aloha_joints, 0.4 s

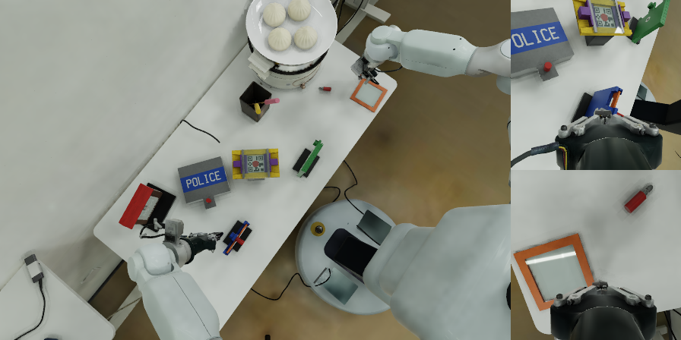R joints -8 27 -50 65 -5 -19 -62, 437 -548 12, -2 -12 -99, 96 -27 1, 0. L joints -45 -55 123 -62 -80 21 69, 499 256 179, -25 -44 -87, -81 -40 43, 0. Camera 434 161 1176, 10 -13 -99, -80 -60 0
[-0.793, -0.961, 2.142, -1.084, -1.397, 0.370, 1.204, 0.00, -0.135, 0.476, -0.874, 1.137, -0.085, -0.328, -1.090, 0.00]

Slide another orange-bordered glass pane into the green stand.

[-0.793, -0.961, 2.142, -1.084, -1.397, 0.370, 1.204, 0.00, -0.187, 0.390, -0.876, 1.300, -0.056, -0.405, -1.047, 0.00]
